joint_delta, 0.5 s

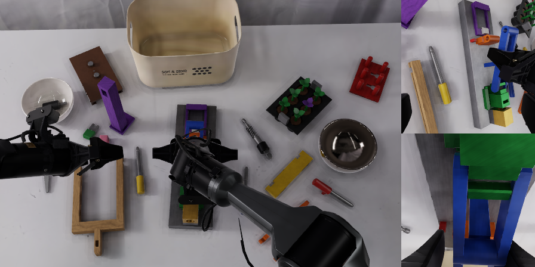R joints 37 124 -92 -33 45 -112, 418 -10 65, 53 -5 -85, 6 100 -2, 47. L joints 3 98 -59 -62 54 47, 372 176 149, 33 -66 -67, -18 -74 64, 100. Camera -3 -4 968, 45 -1 -89, -3 -100 0

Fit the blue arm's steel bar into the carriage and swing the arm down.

R500477492497497497501
